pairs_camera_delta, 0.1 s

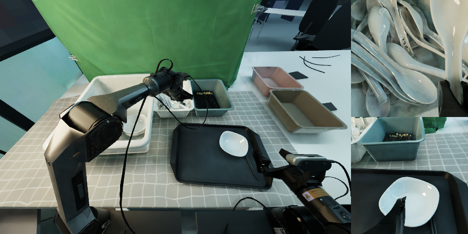R 331 127 416, -5 -47 88, 100 -1 5, 100. L 24 -94 611, 20 16 97, 94 24 -24, 13. Camera 545, -2 -66 -75

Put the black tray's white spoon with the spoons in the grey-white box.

R: position x=+0 y=+0 z=+0 | L: position x=-17 y=-14 z=+57 rotation rx=-1.4 ry=-4.4 rz=-3.6 grip=-13
